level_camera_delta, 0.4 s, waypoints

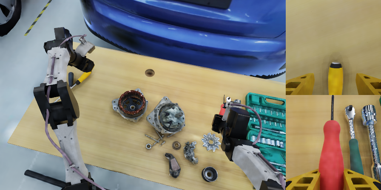R 334 752 293, 20 71 67, 96 -1 -28, 21. L -278 743 576, 19 89 41, 85 6 -53, 49. Camera 824, 0 88 48, 100 0 0

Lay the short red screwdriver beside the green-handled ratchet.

R495503498499499502479 L492516499498500501499
